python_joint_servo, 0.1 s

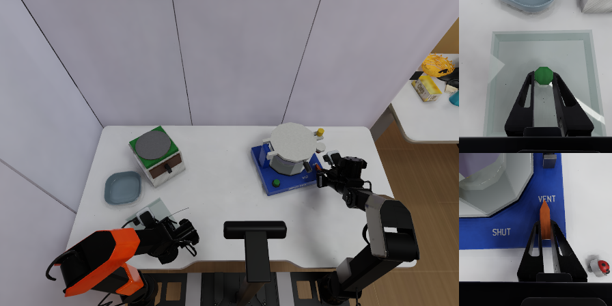R joints -5 96 -42 -14 13 -13, 387 -320 65, 72 17 -67, 24 -97 1, 11. L joints -56 83 -30 33 55 -91, 194 295 53, 62 46 -63, 60 -80 1, 20. Camera -81 49 943, 53 -2 -85, -1 -100 2
right.servo_j([-0.086, 1.667, -0.733, -0.237, 0.235, -0.222])
right.gripper.move(0.011)
left.servo_j([-0.980, 1.447, -0.525, 0.575, 0.968, -1.594])
left.gripper.move(0.020)

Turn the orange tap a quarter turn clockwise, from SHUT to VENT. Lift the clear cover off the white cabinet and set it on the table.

right.gripper.move(0.000)
left.servo_j([-0.976, 1.465, -0.490, 0.517, 0.977, -1.574])
left.gripper.move(0.000)
